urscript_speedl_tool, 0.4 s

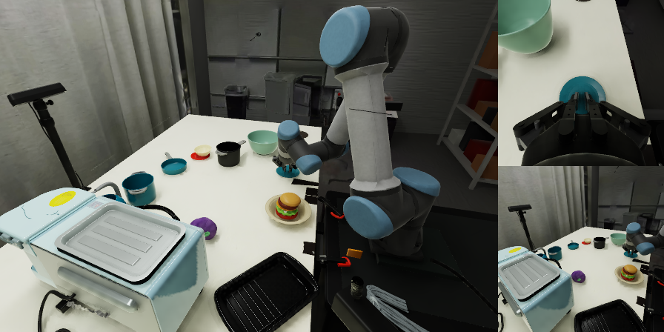R 173 581 959, 13 85 51, 97 1 -25, 14. Camera 608, 0 51 86, 100 0 0

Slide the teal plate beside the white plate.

speedl(in_tool([-0.050, 0.018, -0.030, 0.01, -0.04, -0.01]), a=5)
rq_move(212)
